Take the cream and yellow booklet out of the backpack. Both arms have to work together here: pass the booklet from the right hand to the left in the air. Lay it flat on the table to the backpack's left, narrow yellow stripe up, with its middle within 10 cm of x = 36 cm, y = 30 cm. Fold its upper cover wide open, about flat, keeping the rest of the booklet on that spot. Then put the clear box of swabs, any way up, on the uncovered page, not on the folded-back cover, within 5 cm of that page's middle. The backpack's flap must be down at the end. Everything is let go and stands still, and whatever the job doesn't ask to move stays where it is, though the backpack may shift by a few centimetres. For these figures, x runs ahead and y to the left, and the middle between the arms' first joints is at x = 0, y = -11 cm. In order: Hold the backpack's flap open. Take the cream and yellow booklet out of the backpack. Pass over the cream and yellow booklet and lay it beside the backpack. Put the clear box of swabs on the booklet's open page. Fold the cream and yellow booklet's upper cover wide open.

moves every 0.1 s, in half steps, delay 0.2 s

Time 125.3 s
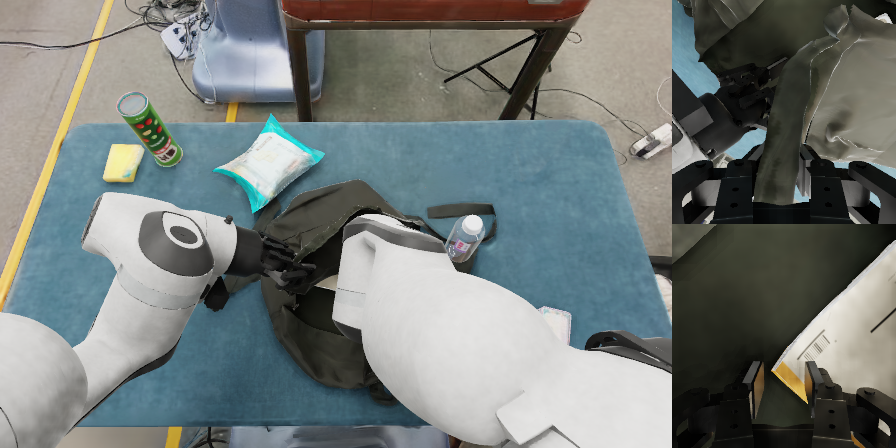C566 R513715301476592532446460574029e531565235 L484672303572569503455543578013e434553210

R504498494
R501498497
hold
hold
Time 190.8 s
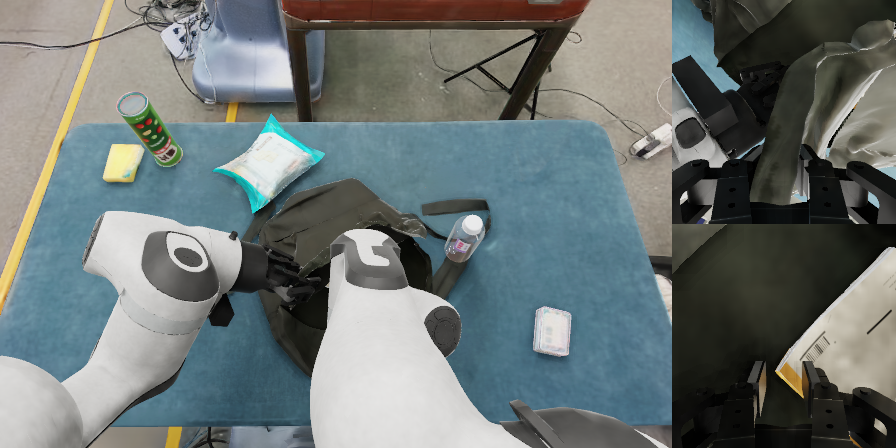C566 R508714301472588538448453571026e518567225 L486671297572569504455543578012e434552204

L504498498
L503498496
L503498496
R506496493 L503498496
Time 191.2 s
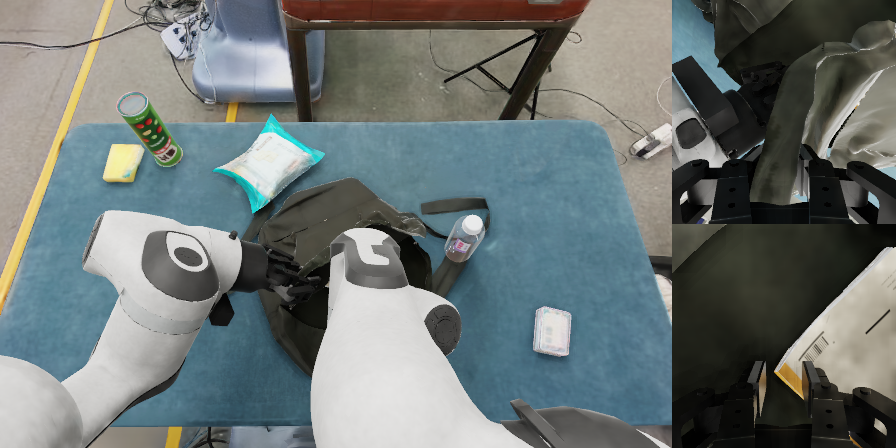C566 R507714302472588538448453571026e518566225 L486671297572569504455543578012e434552204

R508490483 L503498496
R511488473 L506498489
R515486462 L509498481
R520486453 L513498472
R523488445 L514498465
R522490443 L513494465
R518490443 L512488468
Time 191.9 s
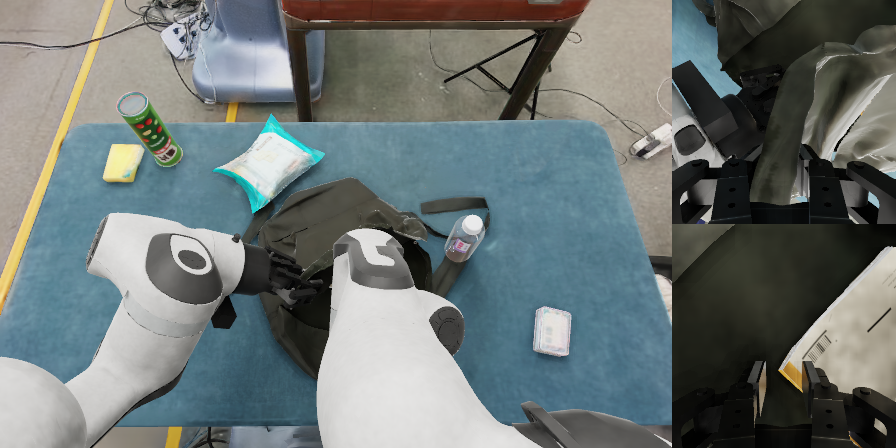C566 R508714301471588538449453572026e520566225 L487672295572569503455543578012e434552204

R511492453500498496500 L500486487
R506494462497498495500 L494484505
R503498470497498493500 L488484521
R503502474493498490500 L483484530
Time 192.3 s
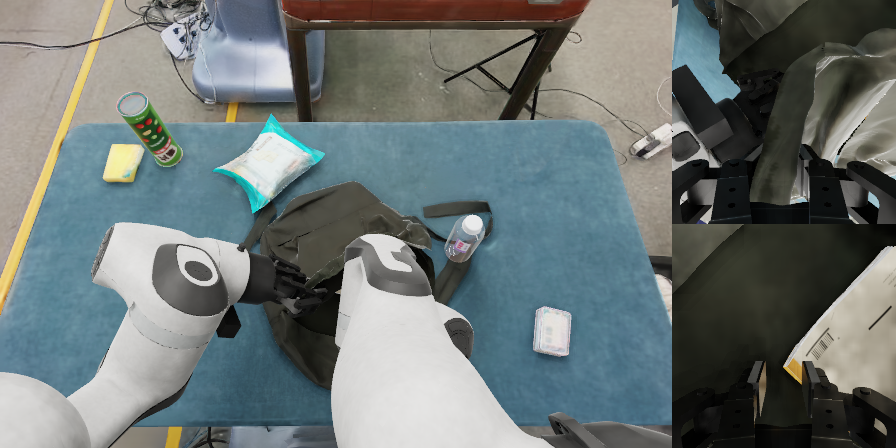C566 R510713297471588538450453572026e522564223 L489673292572569503455543578012e434552202

R503502474493496490500 L483486530
R501504478491498491500 L481486535
R502504481492498493500 L481490535
R504504485492500493500 L480492538
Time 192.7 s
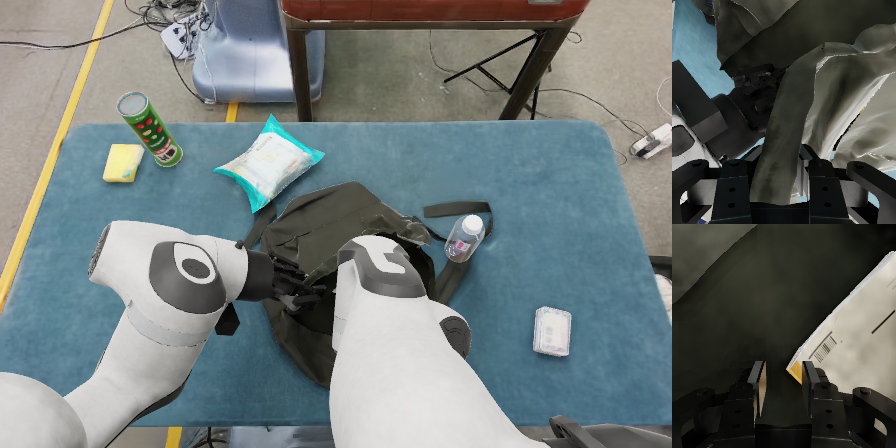C566 R510713296473589536448455572026e522564223 L488672294572569504455543578012e434552202

R507504486494500492500 L482496533
R507504488494500492500 L486500526
R507506490494500492500 L488504521
R505508491495500494500 L489504519496506502490
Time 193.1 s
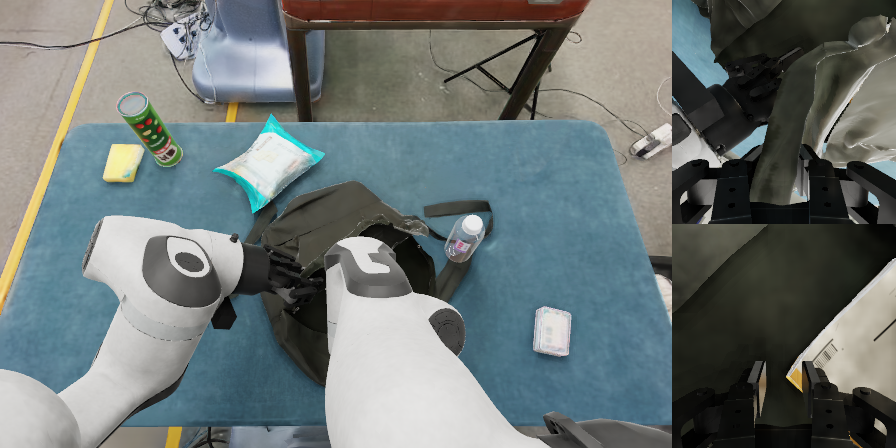C566 R509713296474591533447458573026e522564223 L487670296572569506454542578012e434552202

R506510493497502495500 L488506517496506502490
R506512493497500495500 L488504517
R508514494499500494500 L490506516
R509516491497500493500 L492506511
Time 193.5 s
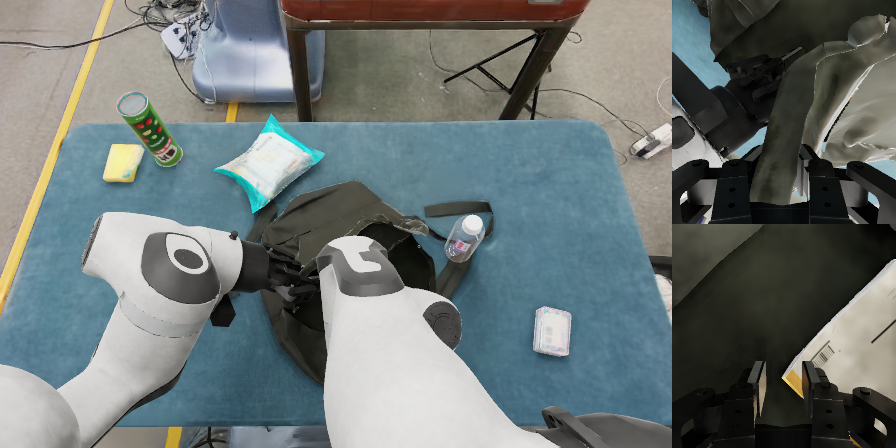C566 R508713297474591532447459574026e523564224 L487670297572569505455542579012e434552203

R508516489497500493500 L496506506
R509516487497500493500
R511516486498500492500
R511516486498500492500 L501496497
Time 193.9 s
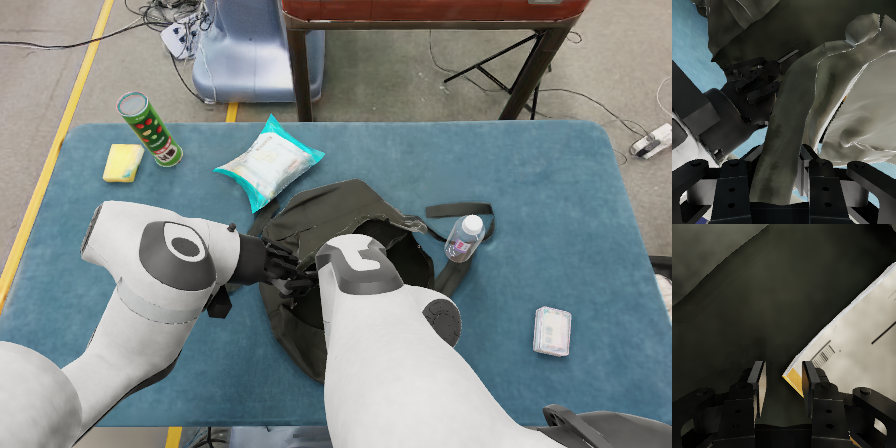C566 R508712298474591532447459574026e523564224 L486671299572569503456543579012e434552206

R511516486498500492500 L501496497
R511516486498500492500 L501496497
R507514488 L501496497
R505510491 L501496497
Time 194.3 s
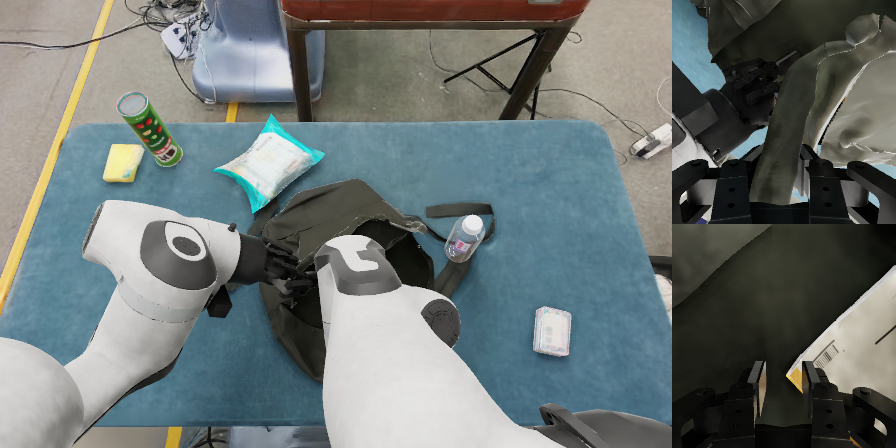C566 R508713297475592532446460574026e522564224 L486671299572569503456543579012e434552206

R500504496 L501496497
L501496497
R496496500 L501496497
R496494502 L501496497
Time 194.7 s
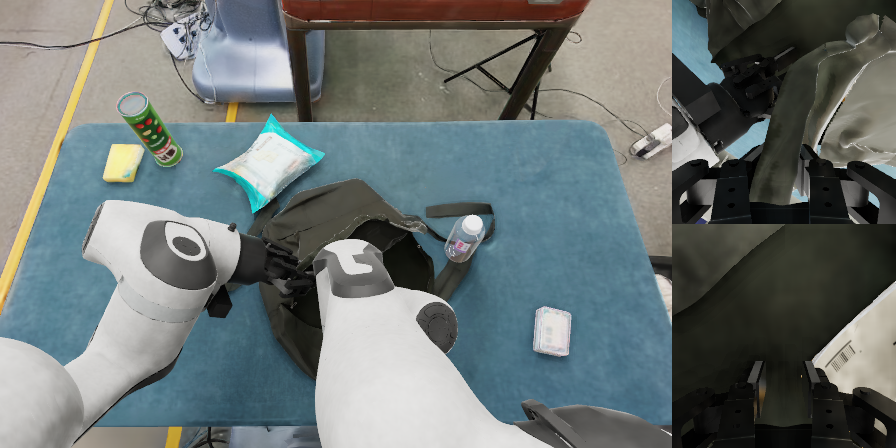C566 R510715296478592531445462575026e521565225 L486671299572569503456543579012e434552206

R497496504 L501496497
R500496504 L501496497
R502496504 L501496497
R502496504 L501496497
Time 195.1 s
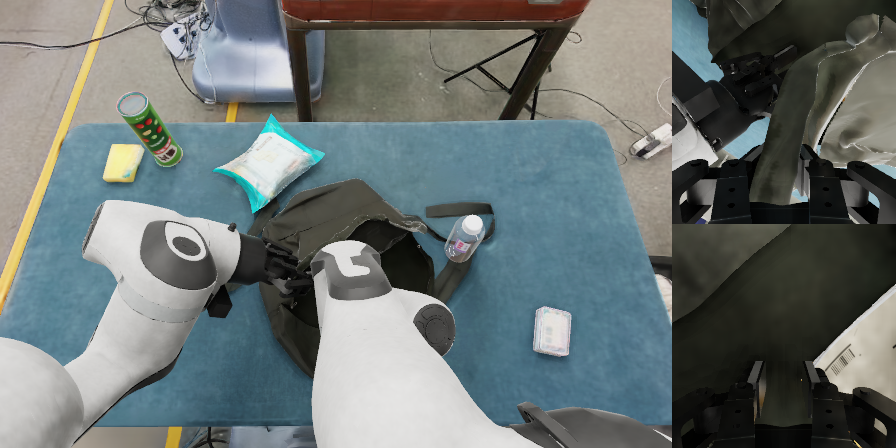C566 R509715296478592531445462575026e520565225 L486671299572569503455543578012e434552206

R501496502 L501498497
L501498497
L500500496
L500500496
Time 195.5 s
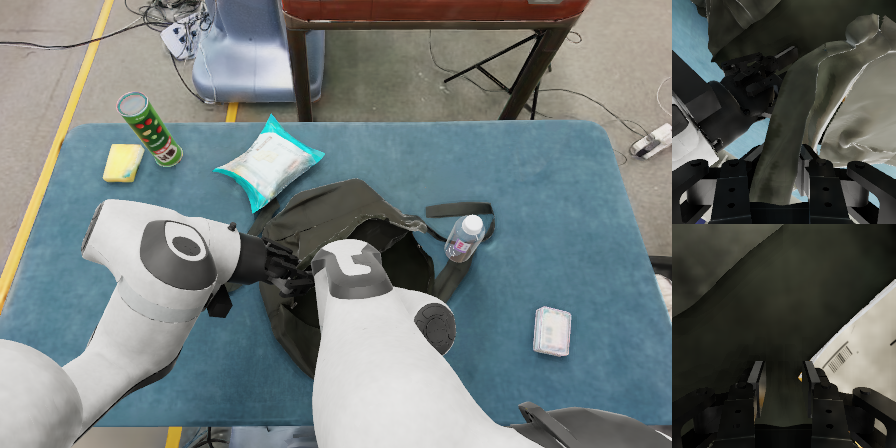C566 R509715296478592531446462575026e520565225 L486671299572569503455543578012e434552206

L500500496
L500500496
hold
hold
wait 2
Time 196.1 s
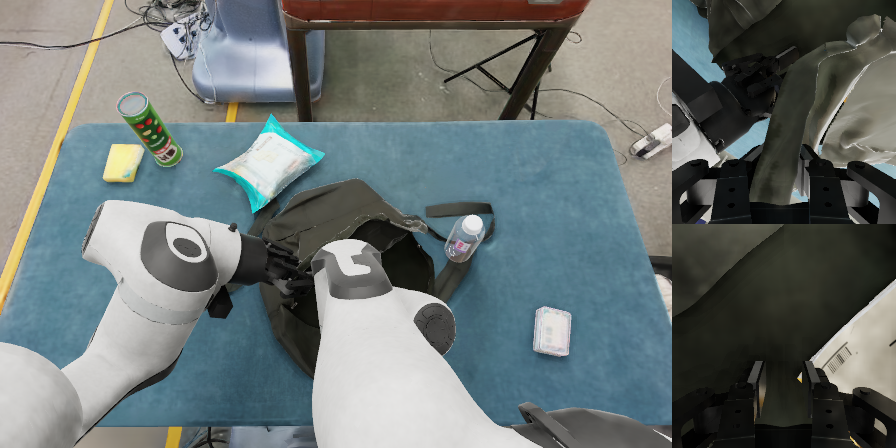C566 R509715296478592531445462574026e520565225 L486670299572569503455543579012e434552205

hold
R501498502499494503500 L497500504
R501498502501488502500 L495500509
R502498504500484504500 L493500514
R502500504500480504500 L491498519
R502500504498478505500 L491498524
R504502500497478504500 L489498529
R505502497497478504500 L490498527
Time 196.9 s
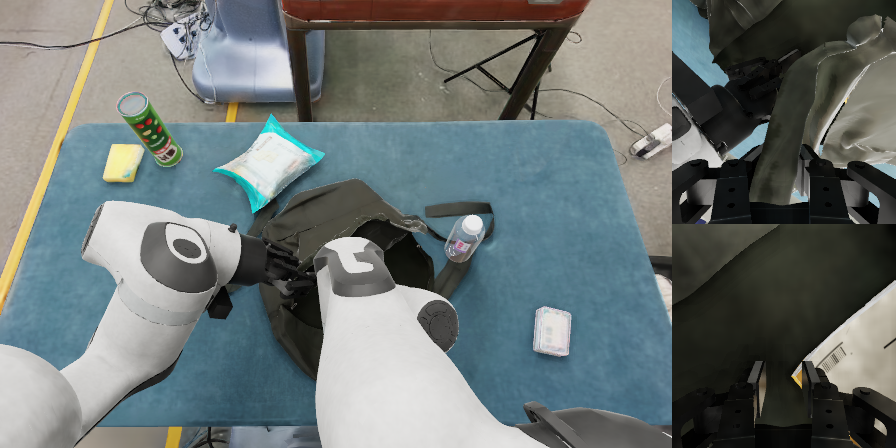C566 R509714298476592531441460570026e521565225 L486670299572569503455543579012e434552205

R507504497497480504500 L491500524
R507504497497482504500 L492502521
R505504497495486504500 L493504519
R504504498495490504500 L495504518
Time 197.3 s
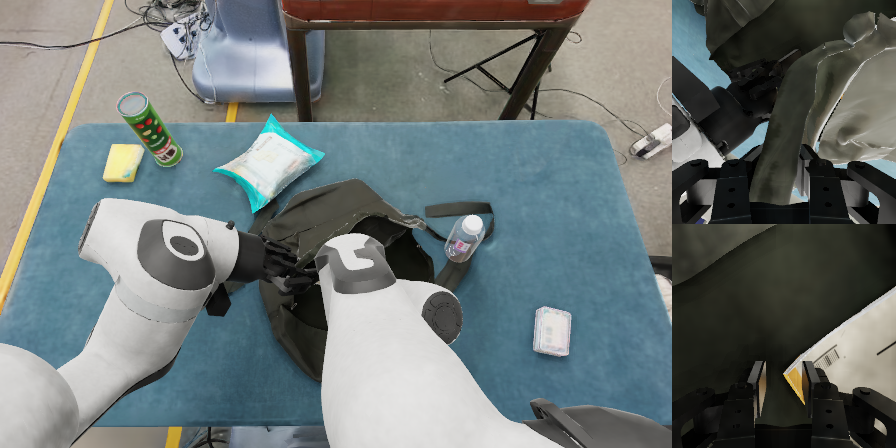C566 R509714299473592530434460564026e521565225 L485670300572569504455542579012e434552205

R502506499495494504500 L494506516
R500506500495496504500 L497508512
R499506503495496504500 L499512507
R499506503495496504500 L502512504
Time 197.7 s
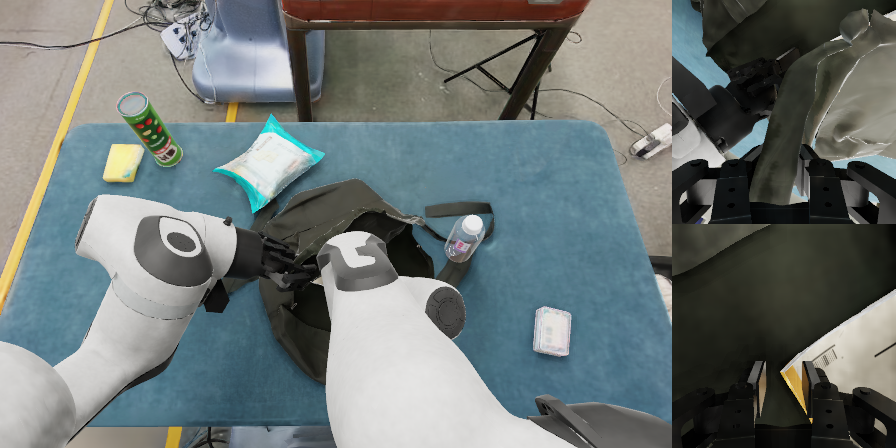C566 R509714300472591529432460562026e521565226 L484669302572569505454542579012e434552206

R502506504495496504500 L503510501
R502506504 L503506501
R504504503
R503504501
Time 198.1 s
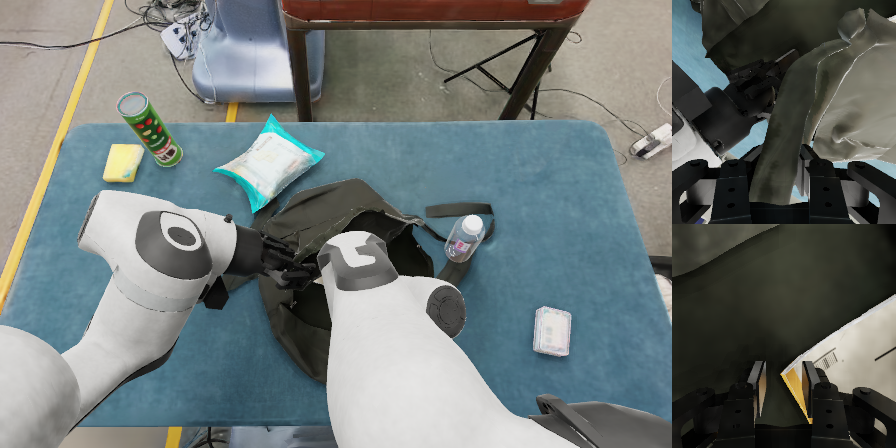C566 R508714300471591529432459561026e522565226 L484670302572569503455543578012e434552208

R503504501 L502496499
R502504499 L502496499
R501504497 L502496499
R497504495 L502496499
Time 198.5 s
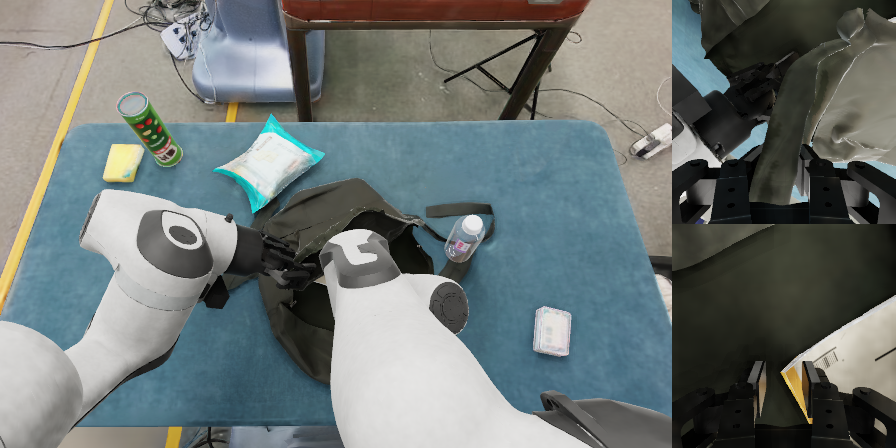C566 R509714301470591528431459560026e522565226 L484671302572569503455543578012e434552209

R495504494 L502496499
R495502494 L501496497
R498502496 L501496497
L501498497
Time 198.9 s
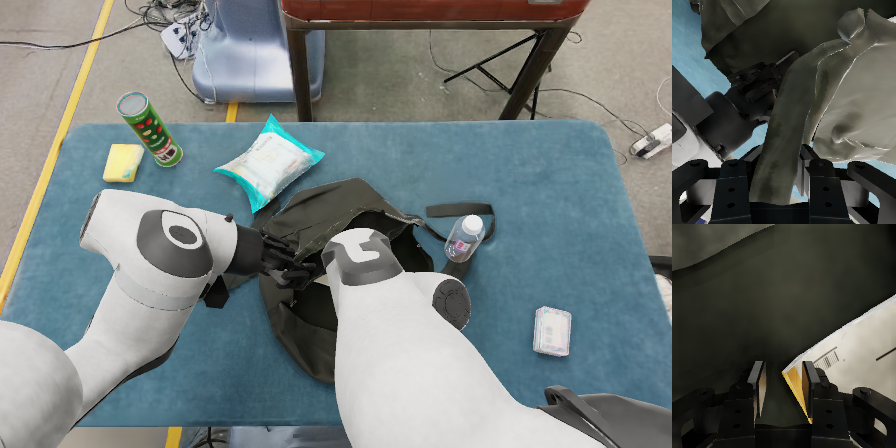C566 R508715300469591527432459561026e522565227 L484670302572569503455543579012e434552209

R504500500 L501498497
R504500500 L501498497
R504500503 L501498497
R503500505 L501498497
R502500508 L501498497
R498500510 L501498497
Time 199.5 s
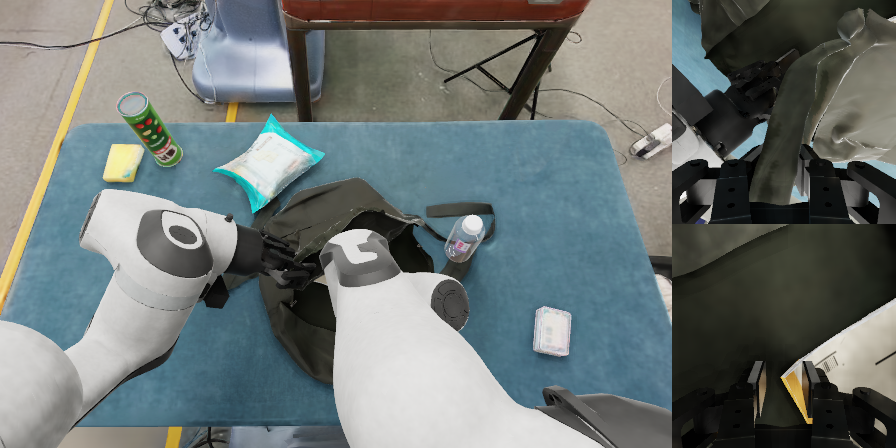C566 R508715300469591526432459561026e522565227 L484670303572569503455543579012e434552209

R497500512 L501498497
R495502513 L501498497
R495502513
R495502513
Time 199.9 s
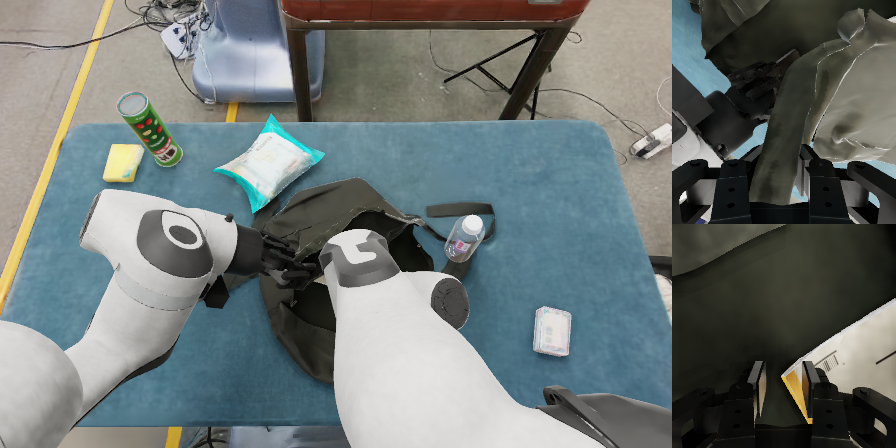C566 R508715300469591526432460561026e522565227 L484670302572569503455543579012e434552209

R495502513
R497502512
R496502511
R499504507
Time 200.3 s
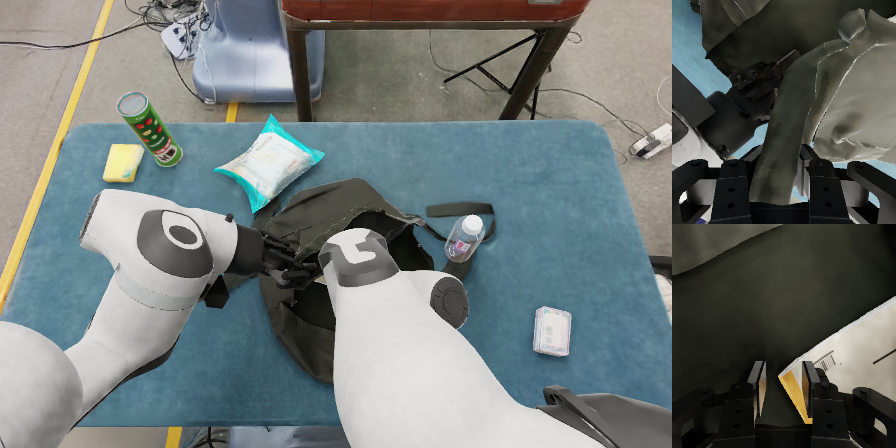C566 R508714301469591526432459561026e522565227 L484670302572569503456543579012e434552209

R500506504
R503508501
R503506501
R502504499
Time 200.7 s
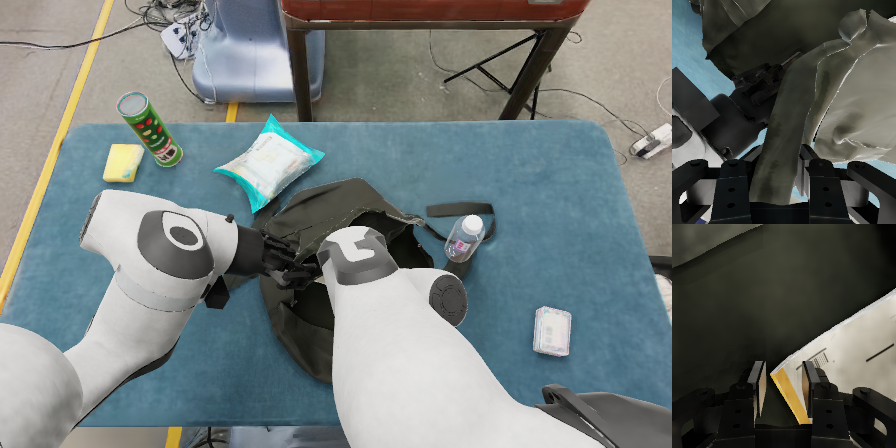C566 R507714302469591527432459561026e522565227 L485670302572569503456543579012e434552208

hold
hold
hold
hold
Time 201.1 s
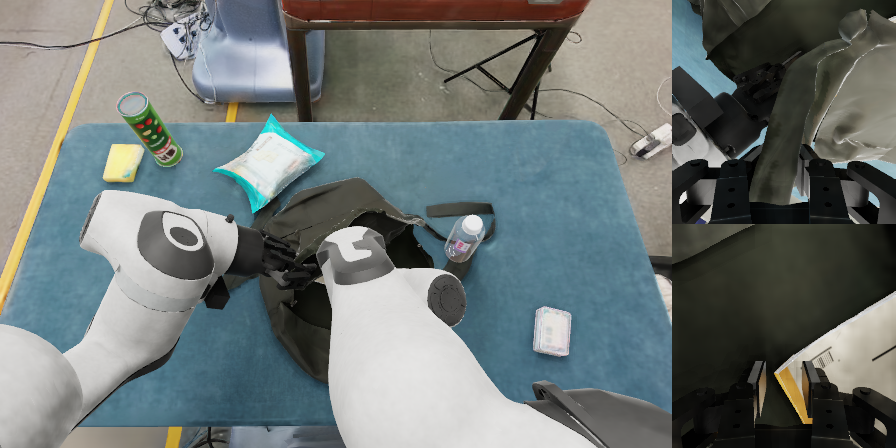C566 R508715302469591527432460561026e521566228 L485670302572569503456542579012e434552208

R496498502
R495498504
R496498506
R496498506
R496500506
R496500506
R498502505
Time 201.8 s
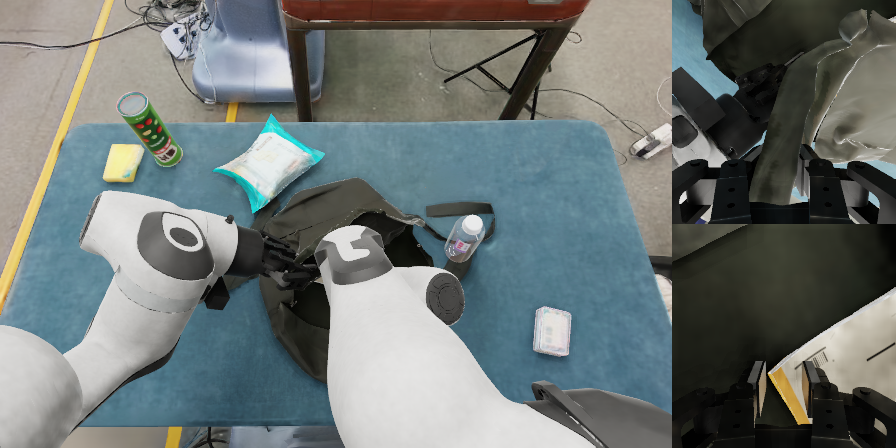C566 R507715303469591527432459561026e521566228 L485670302572569503455543579012e434552208

R500502504
R500502504
R502502504
hold
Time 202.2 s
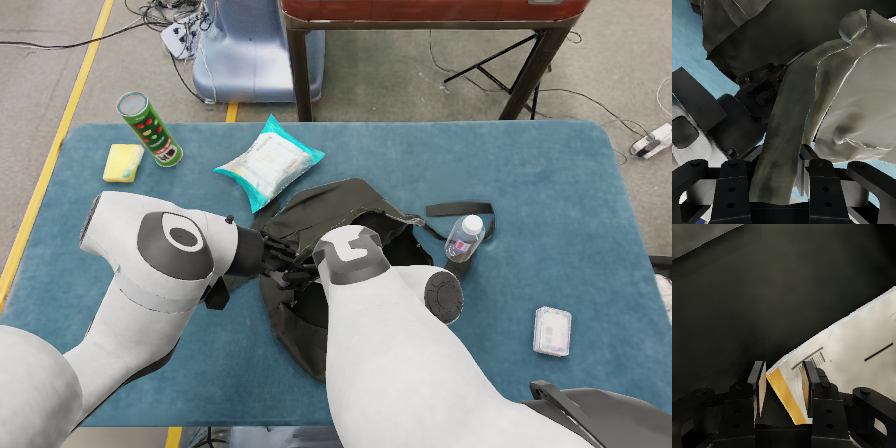C566 R506715303469591527432459561026e521566228 L484670302572569503455543579012e434552208

hold
hold
R501502502
R498504501
R498504501
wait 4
R498502501503500501500
R496502502504500503500
R497500504504500505500
R495500504507500506500
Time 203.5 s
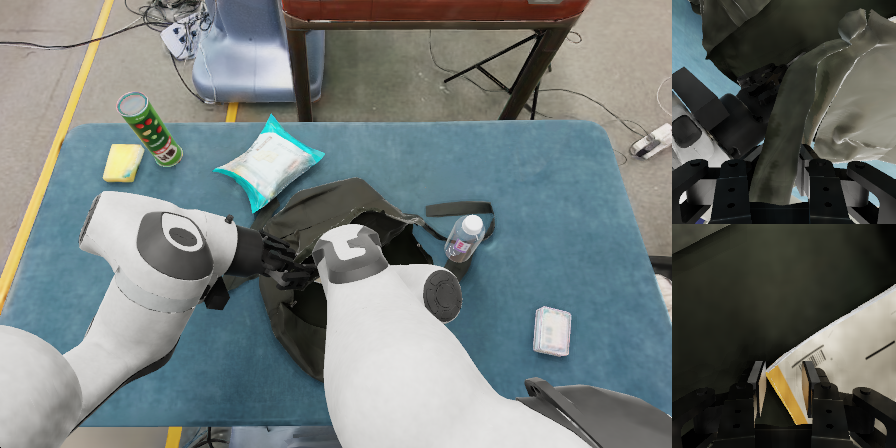C566 R507715304469591527432459561026e520567228 L484670302572569504455543579012e434552208

R495500504509498509500
R495500504510498511500
R495500504510498513500
R497500504512498512500
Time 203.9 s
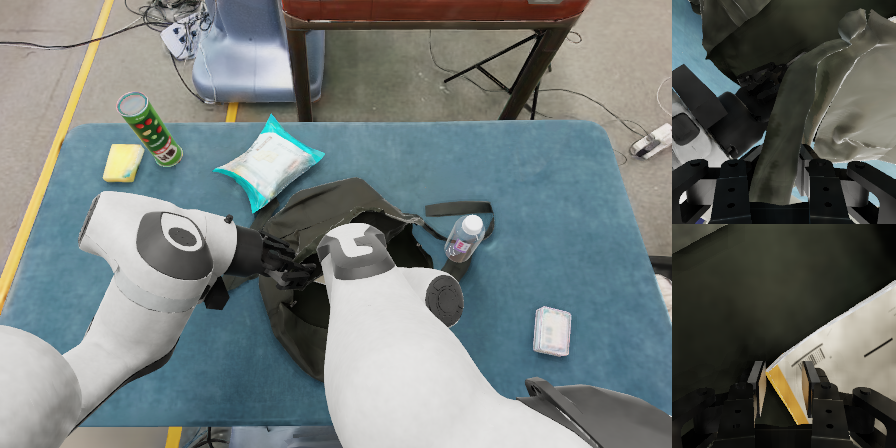C566 R506715304468590529434457561026e520567228 L484670302572569504455543578012e434552208

R500500500512498512500
R501500497512498512500
R504500494512498512500
R504500494511496510500
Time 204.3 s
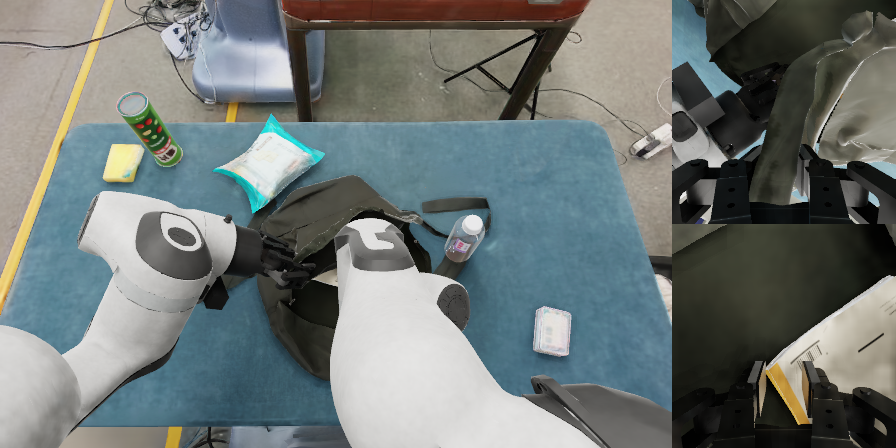C566 R505715306463586534437450559026e521567229 L484670302572569504455543578012e434552208

R505500491511496510500
R505500491511498510500
R504500489511498510500
R504498489511498510500
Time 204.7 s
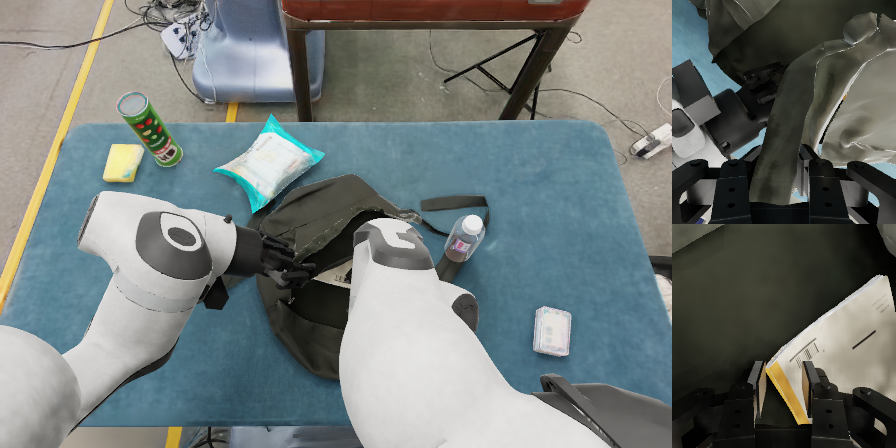C566 R505714306458582538439443556026e521566229 L484670302572569504455543578012e434552208

R504498489511498510500
R504498489512498512500
R502498490512498512500
R502498490512500512500
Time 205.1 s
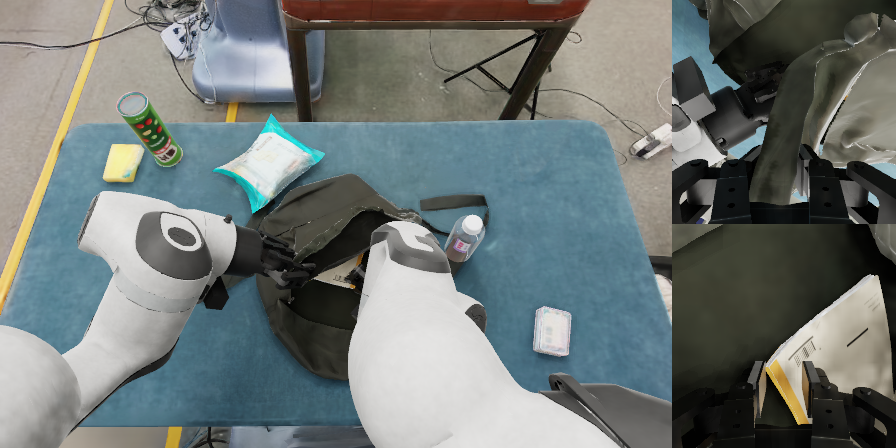C566 R505714306453578541442438553026e522566229 L484670302572569504455543578012e434552208

R503498492512500512500
R503498492511500510500
R503498492512500512500
R503498492512500512500
